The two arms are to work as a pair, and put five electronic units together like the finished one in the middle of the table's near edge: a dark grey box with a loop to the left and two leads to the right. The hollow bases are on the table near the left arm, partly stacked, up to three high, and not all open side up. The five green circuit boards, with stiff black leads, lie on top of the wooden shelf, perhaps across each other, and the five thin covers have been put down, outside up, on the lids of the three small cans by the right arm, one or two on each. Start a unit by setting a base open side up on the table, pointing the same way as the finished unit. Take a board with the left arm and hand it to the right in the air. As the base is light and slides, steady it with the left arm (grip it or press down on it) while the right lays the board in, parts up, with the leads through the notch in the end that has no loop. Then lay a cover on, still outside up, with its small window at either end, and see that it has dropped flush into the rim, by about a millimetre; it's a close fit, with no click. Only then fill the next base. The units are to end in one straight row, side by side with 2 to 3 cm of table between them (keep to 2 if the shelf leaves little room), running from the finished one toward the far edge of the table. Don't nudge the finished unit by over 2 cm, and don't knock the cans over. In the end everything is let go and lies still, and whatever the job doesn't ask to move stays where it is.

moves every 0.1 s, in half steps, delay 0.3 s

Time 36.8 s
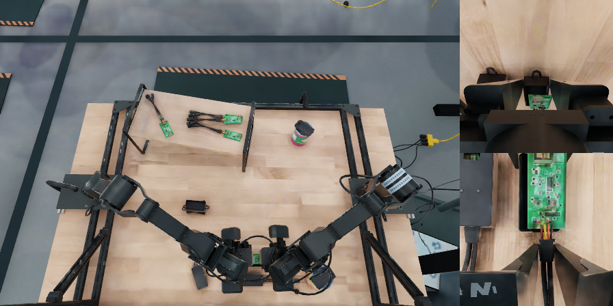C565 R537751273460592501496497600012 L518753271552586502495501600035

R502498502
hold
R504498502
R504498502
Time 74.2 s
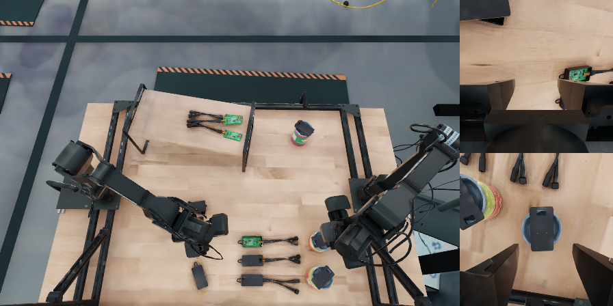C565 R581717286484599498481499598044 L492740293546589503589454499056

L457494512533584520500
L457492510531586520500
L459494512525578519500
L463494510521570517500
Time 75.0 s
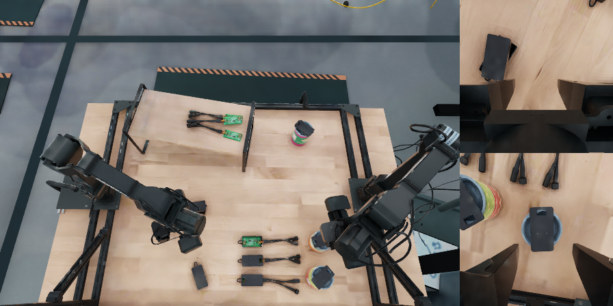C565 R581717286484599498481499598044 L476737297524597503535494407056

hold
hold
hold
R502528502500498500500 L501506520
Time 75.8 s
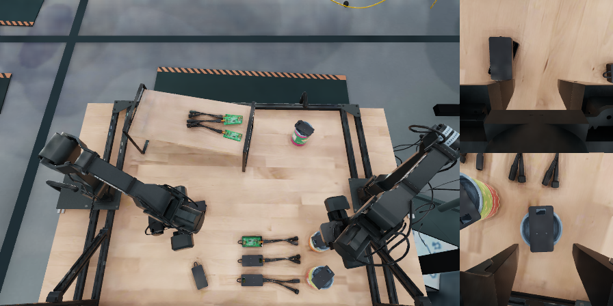C565 R581719287484599498481499598044 L473737299521598503521499402056

R502542500 L500536536
R498532500 L499536516
R500532500 L500530502
R500516498 L498518498500500502460
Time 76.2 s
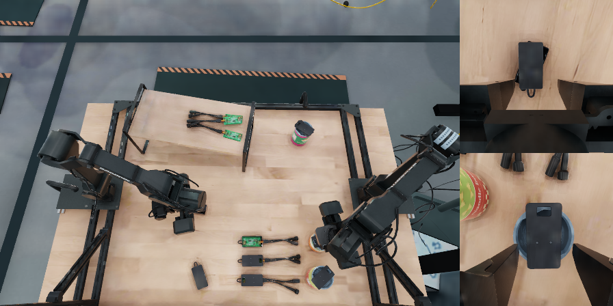C565 R582734287484599497478499598044 L473743312521598504519500402056

R498504500 L500506500500500500460
L500500500500500500460
L500500500500500500466
L500500500500500500466
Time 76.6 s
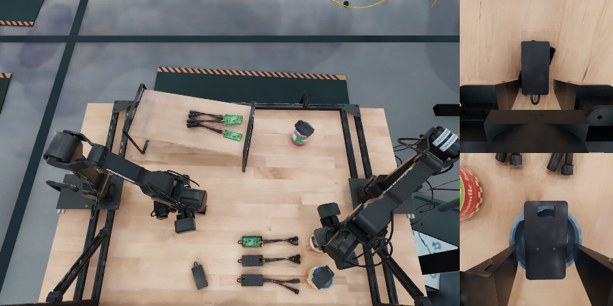C565 R582739287484599497478499598044 L473748313520598504519500402040

L498502500500500500466
hold
hold
hold
hold
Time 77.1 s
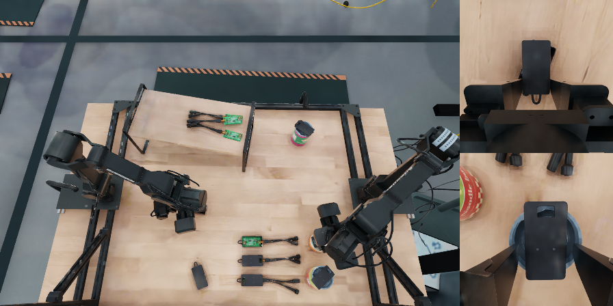C565 R582739287484599497479499598044 L473748313521598504520500402035

R500502500500498500460 L500474500498496498490
R500500498500498500460 L502446498496492496490
R500500500500500500467 L512438495489466479490
R500500500500500500467 L519444491482442465490
R500500500500500500467 L523452487470430456490
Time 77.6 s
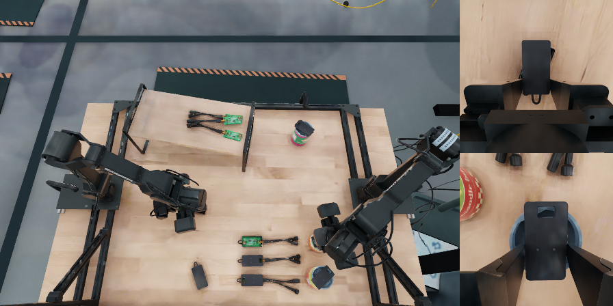C565 R582739287484599497478500598034 L473745313522598503521499402035

R500500500 L523456491464428456490
L523458489458432458490
L523456489456434458490
L523458489450438457490
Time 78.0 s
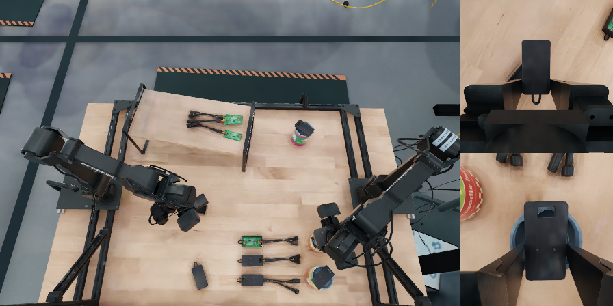C565 R582739287484599497478500598034 L476734311543590502553477419035

L521458489446442459490
L521458489438446461490
L519460489436450463490
L521460491432452462490
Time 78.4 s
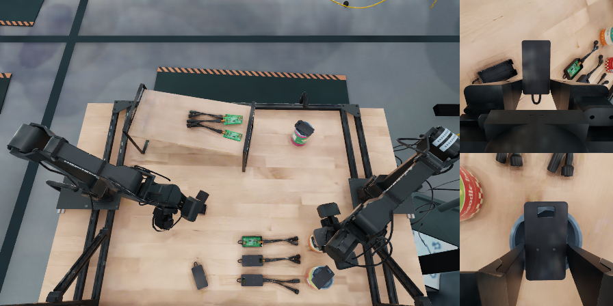C565 R582739287484599497478500598034 L481726309567575501569439461035

L521458489430456462490
L519458491426462464490
L519460491424466466490
L519460489422470466490
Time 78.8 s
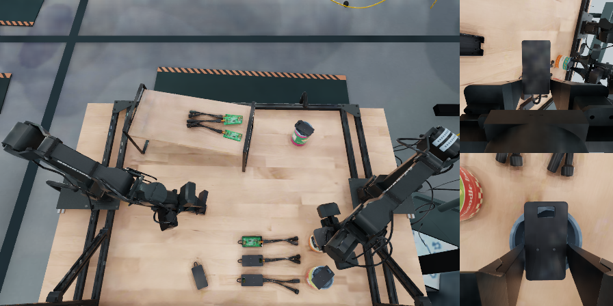C565 R582739287484599497478499598034 L485718307584554498554417517035

L517462491420474466490
L517462491418480468490
L517462491418484468490
L515466491427490472490
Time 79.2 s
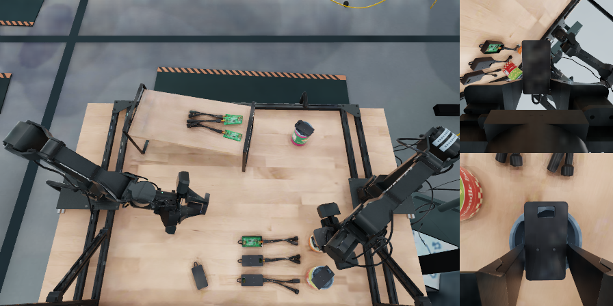C565 R582739287484599497478499598034 L488710305595531497524431568035

L512472493435494476490
L510474495443496479490
L508478494449498481490
L504488496473498489490
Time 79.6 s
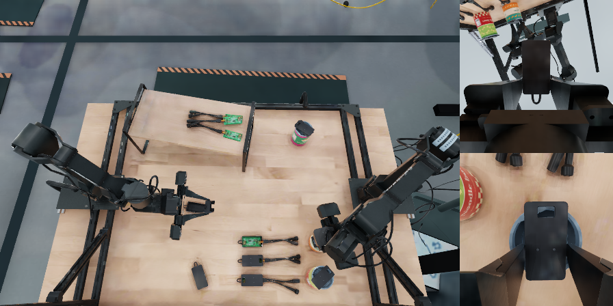C565 R582739287484599497478499598034 L491704303599510498505469595035

L502496500492500498490
hold
hold
hold
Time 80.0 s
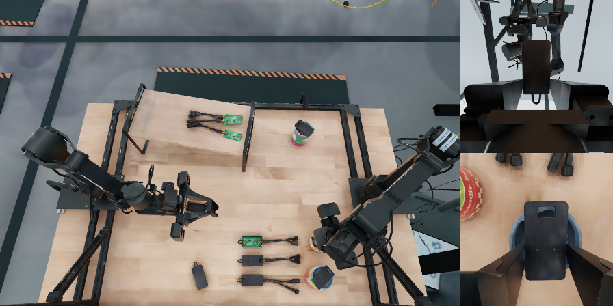C565 R582739287484599497478500598034 L493700302600497498502501600035

hold
R488478501
R476456501500502500490
R426474500500508500490
R386506504500512500490
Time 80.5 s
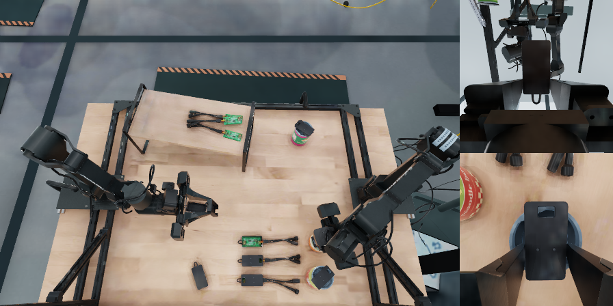C565 R582739287484599497478500598034 L493700303600498498502500600035

R361522507500514502490
R362522505500514502490
R364522505500514500490
R366522505500512500490
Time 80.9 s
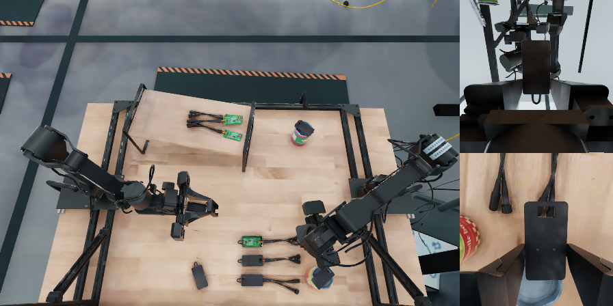C565 R569735288484599498483499599034 L493700303600498498502500600035

R390520502500510502490
R416522501500508500490
R452528501
R472534500
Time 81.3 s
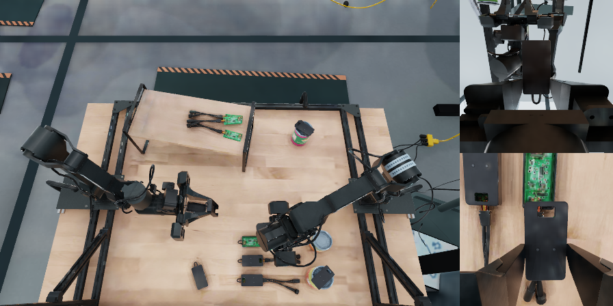C565 R539741289483599500494499600034 L493700303600498498502500600035

R492524500
R498506498
hold
hold
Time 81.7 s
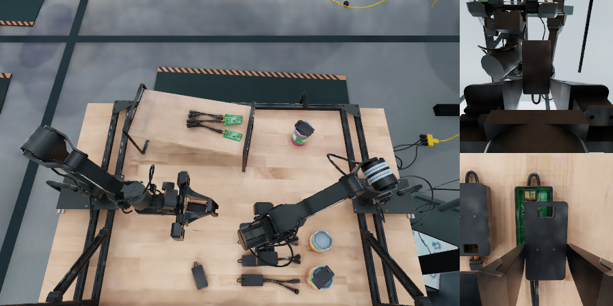C565 R530746289484599500497499600034 L493700303600498498502500600035

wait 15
R490506493
R479508487
R481510485
R486508491500502502490
R494510496
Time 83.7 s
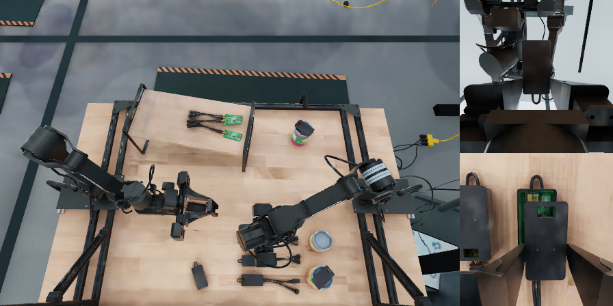C565 R529747288484599500496499600034 L493700303600498498502500600035

R498510498
R500508502
hold
hold
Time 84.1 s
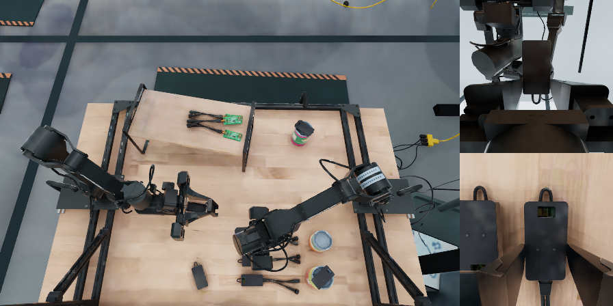C565 R526749286483598500497500600034 L493700303600498498502500600035

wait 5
R500502500500500500514
R500500500500500500511
R500500500500500500510
hold
hold
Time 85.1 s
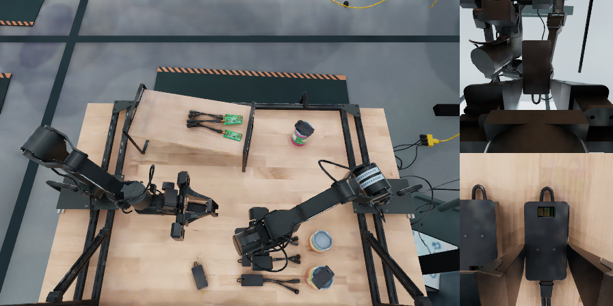C565 R526750286483599500497500600039 L493700303600498498502500600035

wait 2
R500500498
R498506500
R498516504
R500512504
R500506502
hold
